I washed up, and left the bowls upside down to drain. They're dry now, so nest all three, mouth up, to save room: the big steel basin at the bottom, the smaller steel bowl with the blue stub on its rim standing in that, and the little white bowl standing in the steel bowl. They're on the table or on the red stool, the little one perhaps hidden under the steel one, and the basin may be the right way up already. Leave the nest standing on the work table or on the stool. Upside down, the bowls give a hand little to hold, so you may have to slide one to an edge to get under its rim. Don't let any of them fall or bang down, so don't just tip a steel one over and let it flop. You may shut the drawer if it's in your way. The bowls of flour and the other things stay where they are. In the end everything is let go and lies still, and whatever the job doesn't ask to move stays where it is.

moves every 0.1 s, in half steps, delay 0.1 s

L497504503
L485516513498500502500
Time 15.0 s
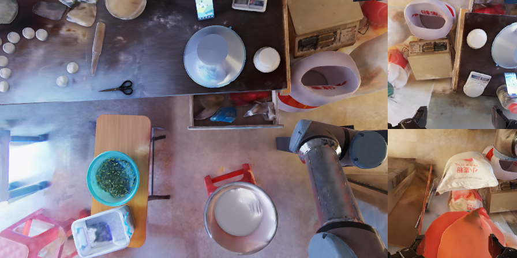C583 R765604317495588547400498492088 L588638332496587549400500491087

L467534528495500505500
L441560544492500508500
L411588558489500512500
L377618567484500515500
L340648565482500517500
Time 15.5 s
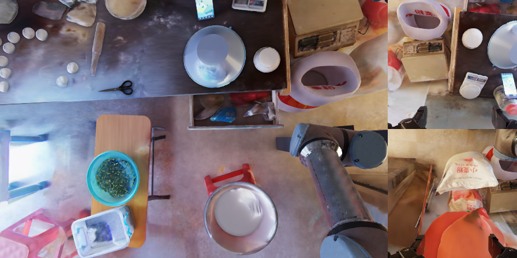C583 R765604317495588547400498492088 L584643336494588547400498491087

L304680553478500516500
L339646534483500513500
L313668512481502510500
L287692482479502510500
L327658478484502507500
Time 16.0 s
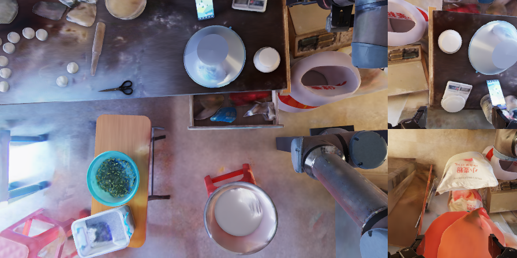C583 R765604317495588547400498492088 L557667345486592538401489492087

L299688446482502506500
L351640449487502503500
L324674414485502503500
L368634428487502501500
L341672385485502501500
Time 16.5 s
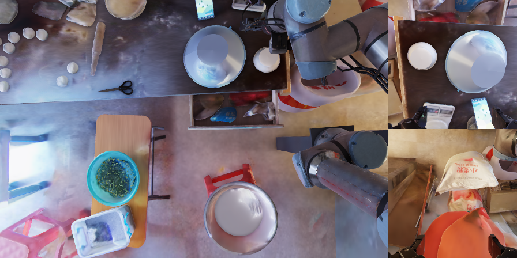C583 R765604317495588547400498492088 L530693338484594530401485494087

L379634406490502500500
L359672359488502499500
L394632385490502498500
L382668339488502497500
L414628371490502498500
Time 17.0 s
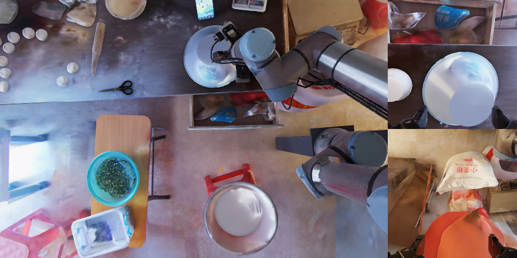C583 R765604317495588547400498492088 L509715322484596524401485496087

L409660327491502496500
L416680287491502496500
L436648322493502496500
L449660294493502494500
L470662283495502495500
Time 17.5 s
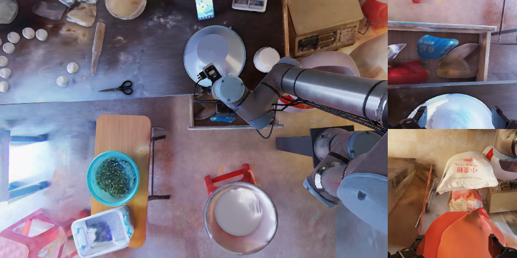C583 R765604317495588547400498492088 L496737298486597520401486497087

L483626326497502495500
L497628319497502495500
L511620326
L520614334497502495500
L524598354
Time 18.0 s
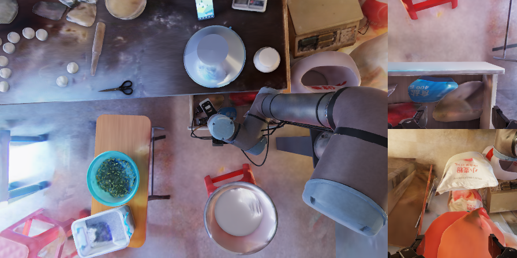C583 R765604317495588547400498492088 L493760268489598518401489499087

L522574388
L518548428
L511528457
L507514479
L504508491
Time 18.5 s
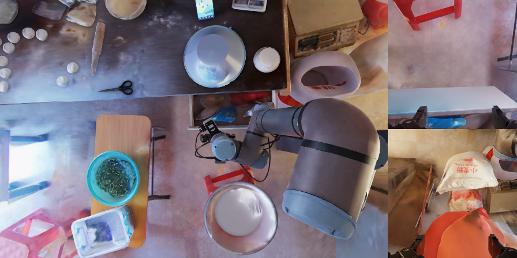C583 R765604317495588547400498492088 L495770252490598517401490499087

L501504494
hold
hold
hold
hold
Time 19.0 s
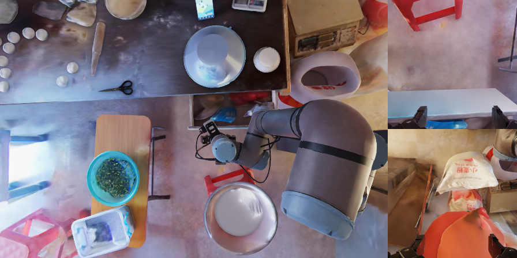C583 R765604317495588547400498492088 L496771251490598517400490499087

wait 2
L499510504504500501500
L499522506508500502500
L499534506512502503500
L499542506514502503500
L497546505516502503500
L496548507516502503500
L496548507516502503500
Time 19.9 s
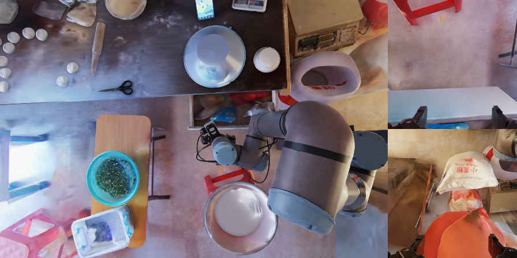C583 R765604317495588547400498492088 L496776252489597522401489499087

L497542505514502503500
L498542508514502503500
L498542510514502503500
L497544512516502503500
L497546512515502505500
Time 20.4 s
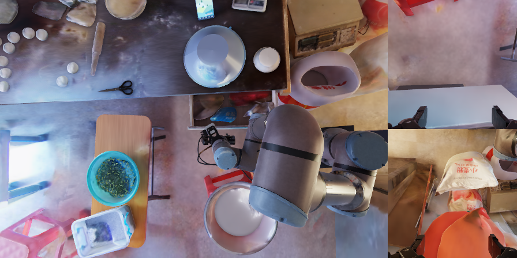C583 R765604317495588547400498492088 L495782253488595529401488500087

L497546512517502506500
L497548512517502506500
L497546512518502504500
L497538522518502504500
L499528531516502503500
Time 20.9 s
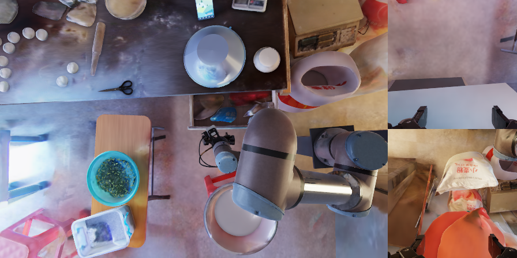C583 R765604317495588547400498492088 L495790255486591538401485499087

L499520541515502505500
L498514545515504505500
L499508541513502505500
L499504541513504505500
L499502543514502503500
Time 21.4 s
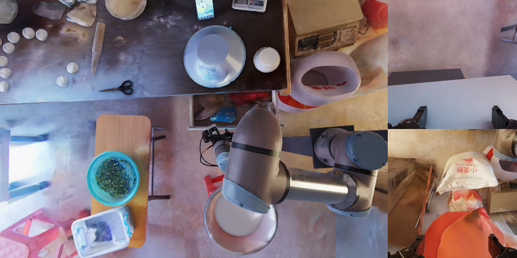C583 R765604317495588547400498492088 L495793260484588546402483499087

L500500547514504503500
L500500549514504503500
L500500545512502503500
L500500547511502505500
L500498549511502505500
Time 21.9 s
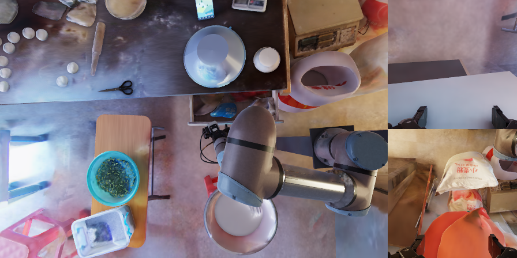C583 R765604317495588547400498492088 L495793266484584551402481500087

L499498551513504505500
L499498551513504505500
L498498547514504503500
L500498547514502503500
L500498547514502503500
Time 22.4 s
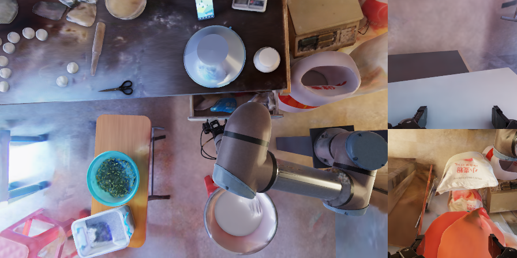C583 R765604317495588547400498492088 L495793273482580557402479500087

L500498549513502505500
L499498551513504505500
L500500547511504505500
L500500547511504505500
L500500547512502503500
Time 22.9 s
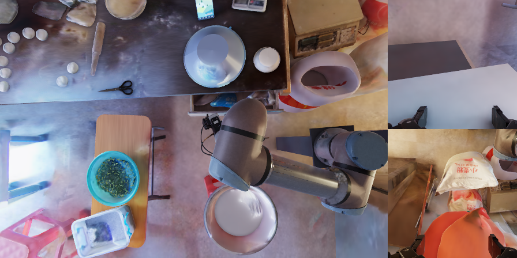C583 R765604317495588547400498492088 L494793280481576563403477499087

L500498549512502503500
L499498551514502503500
L500498547512502503500
L500498547509502504500
L500498547509502504500
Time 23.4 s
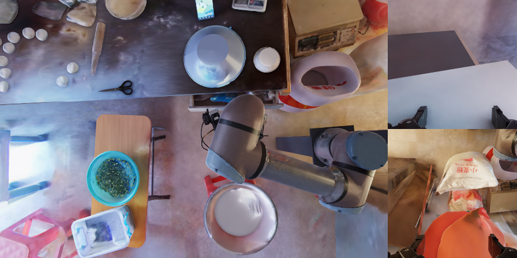C583 R765604317495588547400498492088 L494792287481572567403475499087

L500498549507502504500
L500500547508502502500
L502500539
L502500537
L501500535
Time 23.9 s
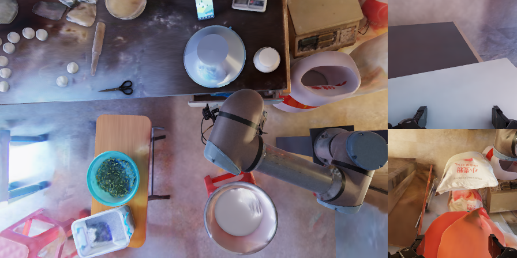C583 R765604317495588547400498492088 L494792294480569570404474499087

L501500535
L501500533
L499500531
L500500529
L499500524
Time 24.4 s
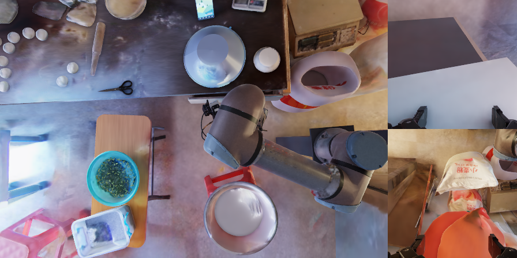C583 R765604317495588547400498492088 L494792298481568571403474499087

L499500522
L500500520
L500500518
L500500518
L500500516
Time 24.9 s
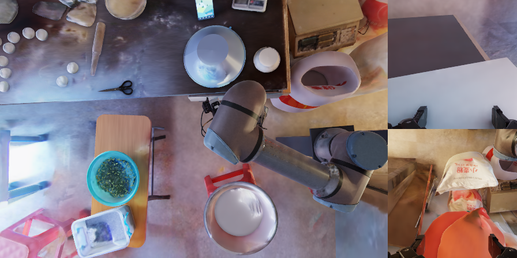C583 R765604317495588547400498492088 L494792301481568571403474499087

L500500516
L501500515
L499500512
L499500512
L500500510
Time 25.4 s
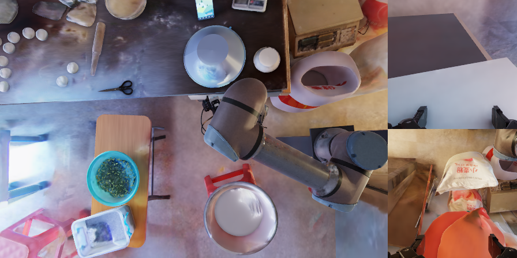C583 R765604317495588547400498492088 L494792303481568571403474499087

L500500510
L500500510
L500500510
L500500510
L500500510
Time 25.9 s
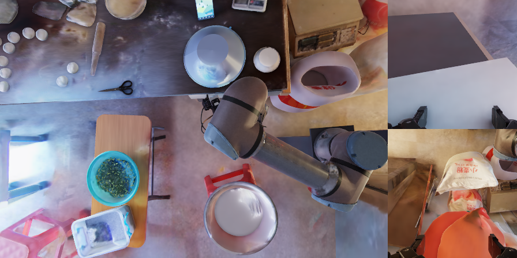C583 R765604317495588547400498492088 L494792305481568571403474499087

L500500510
L500500510
L500500510
L500500508
L501500506
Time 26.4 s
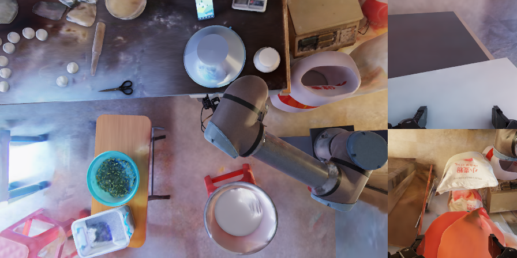C583 R765604317495588547400498492088 L494792306481568571403474499087

L501498504
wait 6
L495484485
L485444448498502502500
L481396400
L485356355497504503500
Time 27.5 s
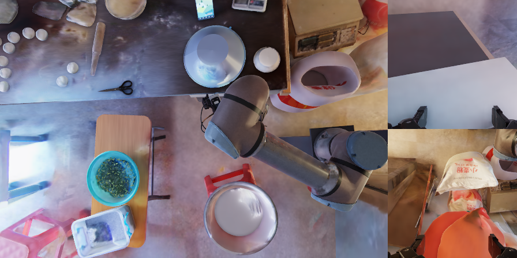C583 R765604317495588547400498492088 L494791306481568571403474499087

L497338338
L507358354
L511398394
L511438433
L508468463
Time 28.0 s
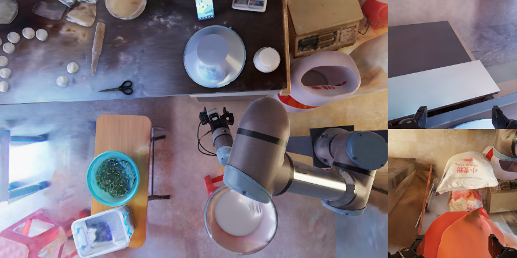C583 R765604317495588547400498492088 L493769285481569570404472501087

L504484482
L502494490
L501498496
hold
hold
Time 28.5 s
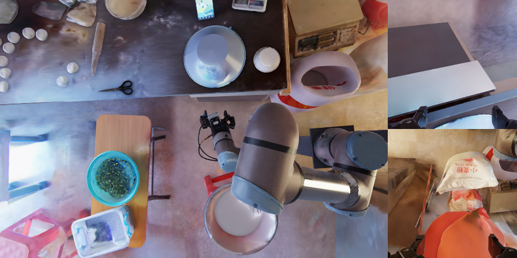C583 R765604317495588547400498492088 L494766281481569570404472501087

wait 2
L497498503
L491490514497500497500
L483478531493502494500
L474460554488502491500
L470440573482502488500
L472420590478502487500
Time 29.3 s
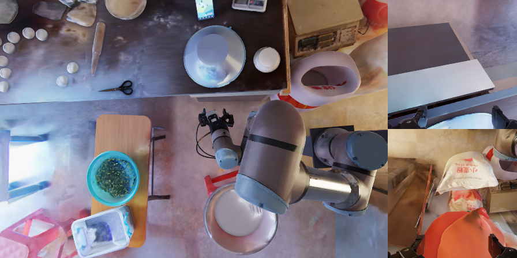C583 R765604317495588547400498492088 L492765283482570569403474502087

L477400604472502486500
L488384610470502485500
L502370611468504487500
L518360606468504489500
L532358597467504491500
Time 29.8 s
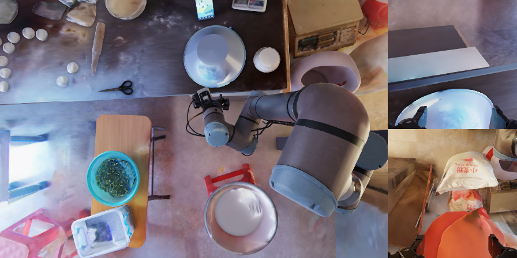C583 R765604317495588547400498492088 L489749299489581558402483506087

L541360585469502493500
L546372569472502496500
L544390553478502497500
L535418536484502499500
L524446522490502500500
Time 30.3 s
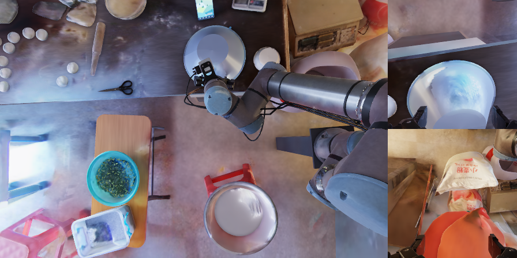C583 R765604317495588547400498492087 L494730311493589545401487510087

L513468513
L507484508
L503492505
L502496502
L502496502
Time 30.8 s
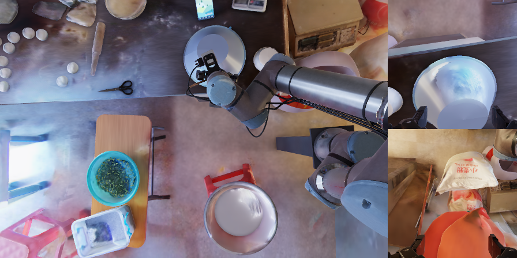C583 R765604317495588547400498492087 L496725313494590542401488511087

hold
hold
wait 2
L495504511498500500500
L487510540493500496500
L478520583485502493500
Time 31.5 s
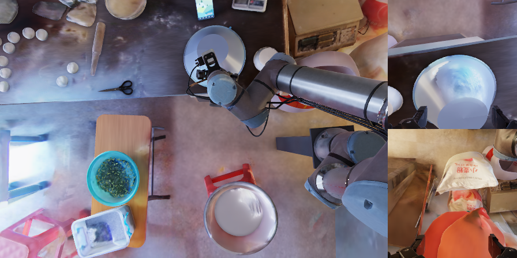C583 R765604317495588547400498492087 L496724314494590542401488511087

L473534633475504491500
L472544682466506488500
L482554723459508489500
L498560751453510490500
L505548700462508494500
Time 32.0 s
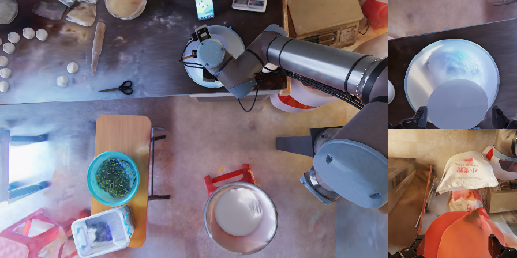C583 R765604317495588547400498492087 L492729335499595530401494515087

L523550704462510496500
L538552699463510500500
L551552697463510502500
L555550678466510505500
L550540638472508504500
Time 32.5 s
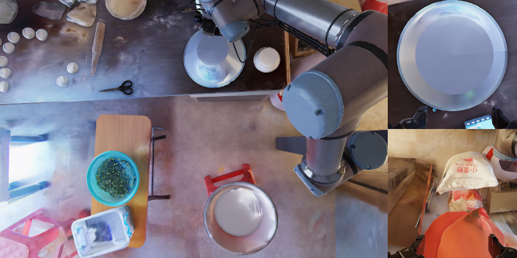C583 R765604317495588547400498492087 L496736367501599510402499520087

L536528590481506502500
L521520552489504502500
L513512525494502501500
L506510511
L503508505
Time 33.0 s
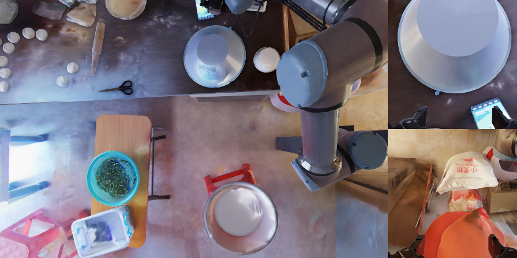C583 R765604317495588547400498492087 L501739381500600501403500523087

L502506500
L500506500
hold
hold
hold
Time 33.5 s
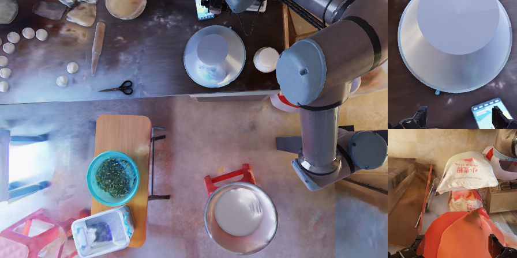C583 R765604317495588547400498492087 L501740381500600500403500523087

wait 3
L500510500
L502522502
L502534502
L503544503
L503548505
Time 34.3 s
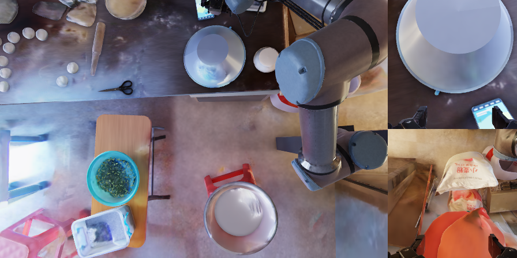C583 R765604317495588547400498492087 L501742382500600500403500523087

L503550505
L505550505
L505546505
L505546505
L505548505
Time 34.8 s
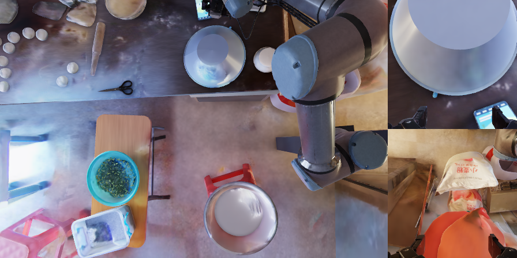C583 R765604317495588547400498492087 L501749382500600500403500523087

L505550505
L505550505
L505550505
L505550505
L505550505
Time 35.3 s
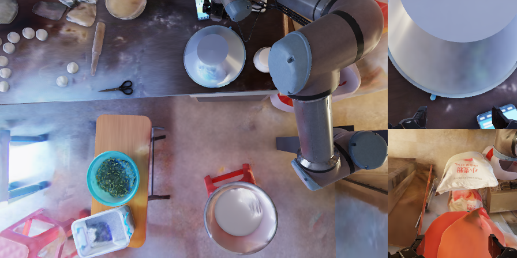C583 R765604317495588547400498492087 L502756383500600500403500523087

L505548505
L501540494
L498532481
L496526471
L494522464
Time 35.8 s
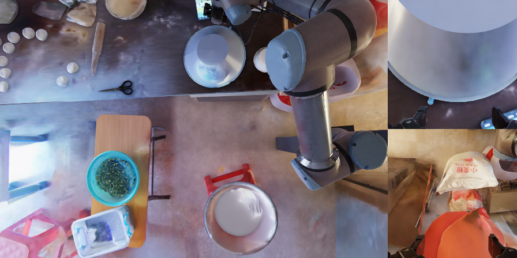C583 R765604317495588547400498492087 L502762383500600500403500523087

L491514457
L489508457
L489500455
L489494457
L489494455
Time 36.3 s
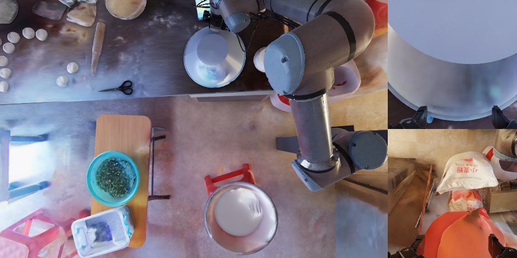C583 R765604317495588547400498492087 L501765376500600500403500523087

L487494454
L488494452
L488494452
L488494452
L488494452
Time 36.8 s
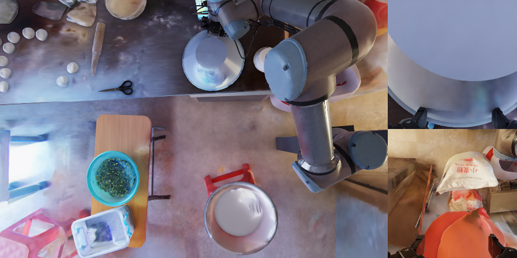C583 R765604317495588547400498492087 L499765370500600500403500523088

L488496452
L488496452
L490496463
L491496465
L491496467
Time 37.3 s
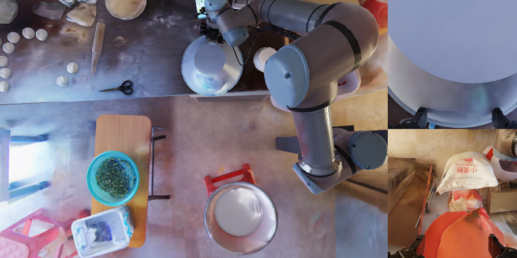C583 R765604317495588547400498492087 L497764363500600500403500523088

L493496468
L493496468
L492496470
L492496472
L493498476
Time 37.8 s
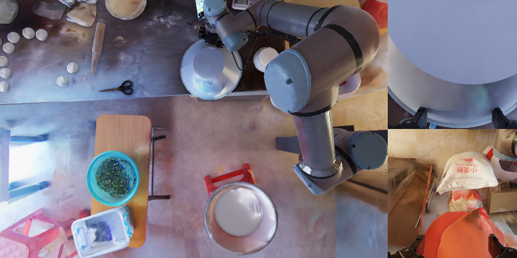C583 R765604317495588547400498492087 L496764359500600500403500523088

L495498478
L494498480
L496496481
L496496483
L496496483
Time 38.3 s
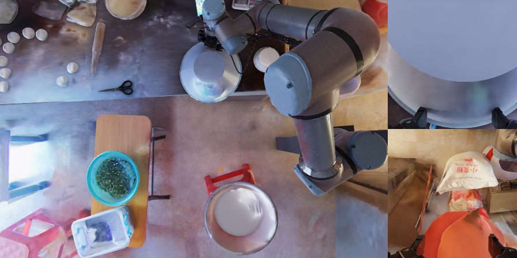C583 R765604317495588547400498492087 L495764356500600500403500523088

L497496485
L497496487
L496498489
L496498489
L496498489
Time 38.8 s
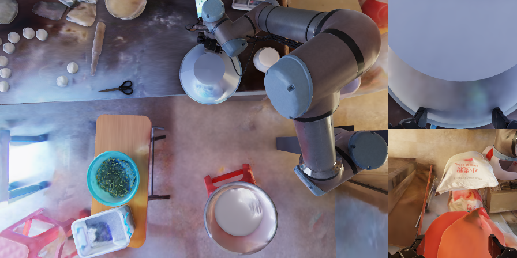C583 R765604317495588547400498492087 L495764354500600500403500523088

L496498489
L498496491
L498496491
L498496491
L498496491
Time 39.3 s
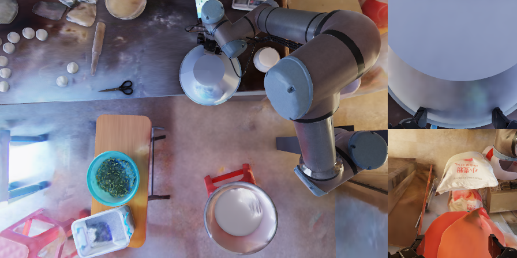C583 R765604317495588547400498492087 L495764352500600500403500523088

L498496491
L498496491
L498498491
L498498491
L497498493
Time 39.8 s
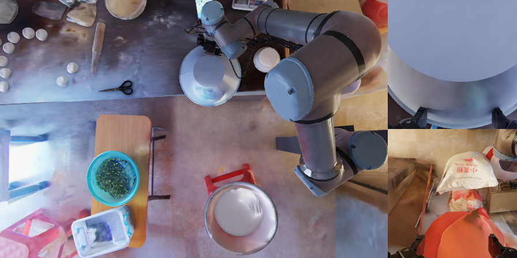C583 R765604317495588547400498492087 L494764351500600500403500523088

L499498496
L498498498
hold
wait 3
L498486498500502500460
L499474496500502500460
